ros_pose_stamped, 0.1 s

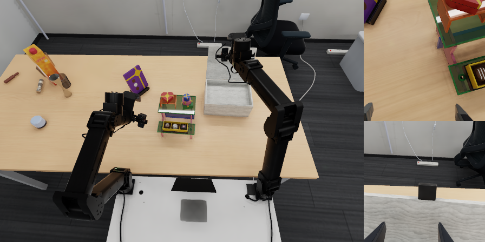R 589 -169 271, 92 2 -39, 3 -100 2, 44. L 263 259 192, 61 -20 -76, -32 -95 -1, 70. Camera -189 31 905, 51 3 -86, 4 -100 -2
right_pose: {position: {x: 0.5890, y: -0.1692, z: 0.2707}, orientation: {x: 0.833, y: 0.018, z: 0.553, w: 0.001}}
right_gripper: {position: 0.0436}
left_pose: {position: {x: 0.2629, y: 0.2594, z: 0.1916}, orientation: {x: 0.926, y: -0.155, z: 0.340, w: 0.053}}
left_gripper: {position: 0.0702}

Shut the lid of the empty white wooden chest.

right_pose: {position: {x: 0.5961, y: -0.1765, z: 0.2781}, orientation: {x: 0.826, y: -0.006, z: 0.564, w: 0.006}}
right_gripper: {position: 0.0444}
left_pose: {position: {x: 0.2628, y: 0.2594, z: 0.1915}, orientation: {x: 0.926, y: -0.155, z: 0.340, w: 0.054}}
left_gripper: {position: 0.0714}
